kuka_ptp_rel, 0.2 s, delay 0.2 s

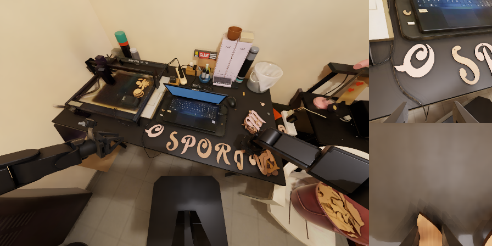R joints -18 47 54 -91 -112 -67 21, 400 -330 15, 1 0 -100, -68 -73 -1, 19. L joints -5 -80 -45 112 70 -3 3, 402 310 204, 61 -53 -58, -50 -83 23, 38. Torso joints 13. Base. Camera 217 27 644, 50 -1 -86, 0 -100 1

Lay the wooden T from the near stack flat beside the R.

R: PTP_REL {A1 0.00, A2 -0.11, A3 0.00, A4 0.00, A5 0.01, A6 -0.06, A7 0.00}
R: GRIP(30.4)
L: GRIP(38.7)
